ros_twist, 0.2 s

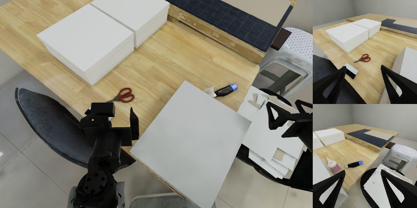R 444 -254 175, 93 0 -36, 0 -100 0, 89. L 454 238 154, 91 -5 -41, -4 -100 1, 89. Camera 277 169 578, 42 -10 -90, -8 -99 8

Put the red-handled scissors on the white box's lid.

right_twist: {linear: {x: 0.005, y: 0.010, z: 0.005}, angular: {x: 0.00, y: 0.00, z: 0.00}}
right_gripper: {position: 0.089}
left_twist: {linear: {x: 0.101, y: -0.005, z: -0.055}, angular: {x: 0.06, y: 0.22, z: -0.52}}
left_gripper: {position: 0.089}
